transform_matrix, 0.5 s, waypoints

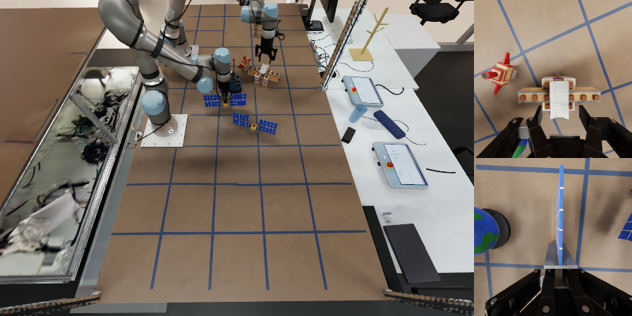R 357 -191 68, 0 0 -100, 4 -100 0, 13. L 615 68 151, 1 1 -100, 92 -38 1, 67. Camera 434 -1131 991, -1 49 -87, 100 -1 -1
right matrix: 0.999 0.043 -0.004 0.357 0.043 -0.999 0.000 -0.191 -0.004 0.000 -1.000 0.068; gripper: 0.013
left matrix: 0.380 0.925 0.010 0.615 0.925 -0.381 0.006 0.068 0.009 0.007 -1.000 0.151; gripper: 0.067

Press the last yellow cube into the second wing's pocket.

right matrix: 0.999 0.044 -0.004 0.357 0.044 -0.999 0.000 -0.191 -0.004 0.000 -1.000 0.067; gripper: 0.000
left matrix: 0.385 0.923 0.005 0.615 0.923 -0.385 0.001 0.068 0.003 0.004 -1.000 0.151; gripper: 0.068
